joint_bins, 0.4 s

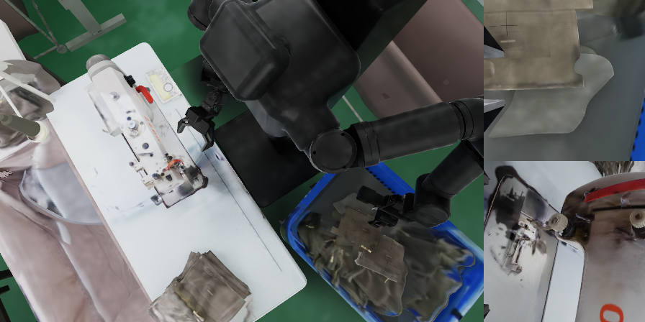R joints 45 -21 23 -135 -2 21 -13, 256 -84 79, 82 29 -50, 34 -94 0, 106. L joints 102 19 36 -111 -30 -8 -18, -182 510 38, 9 13 -99, -87 -48 -15, 45. Camera 219 222 1050, -10 -15 -98, -84 54 0

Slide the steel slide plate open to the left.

128 128 128 128 128 128 128 255 132 133 126 127 132 131 133 108
